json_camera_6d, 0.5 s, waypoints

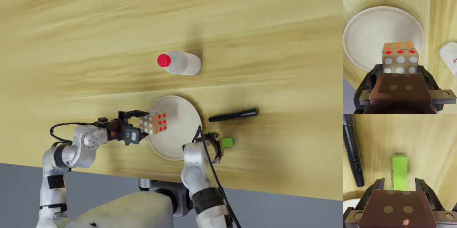R 126 83 802, 41 -6 91, 19 98 -2, 45. L -70 26 814, 77 -16 62, 2 -96 -26, 54. Camera 785, -49 7 -87
{"right": {"position": [0.126, 0.083, 0.802], "rotation": [0.893, -0.179, -0.413, 0.187, 0.982, -0.020], "gripper": 0.045}, "left": {"position": [-0.070, 0.026, 0.814], "rotation": [-0.635, -0.215, 0.742, 0.017, -0.964, -0.265], "gripper": 0.054}}

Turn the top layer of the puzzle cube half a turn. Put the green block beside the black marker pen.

{"right": {"position": [0.093, 0.077, 0.785], "rotation": [0.985, -0.169, 0.040, 0.163, 0.980, 0.110], "gripper": 0.075}, "left": {"position": [-0.031, 0.049, 0.791], "rotation": [-0.562, -0.346, 0.751, 0.092, -0.929, -0.358], "gripper": 0.030}}
